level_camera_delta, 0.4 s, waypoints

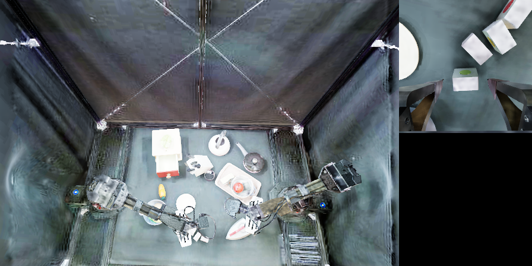R 247 1107 132, 0 100 0, -33 0 -95, 53. L -63 1193 90, 2 100 0, 23 0 -97, 60. Camera 1242, 1 89 45, 100 -1 0

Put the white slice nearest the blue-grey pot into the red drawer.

R500500500500500500499 L499509499500499500441
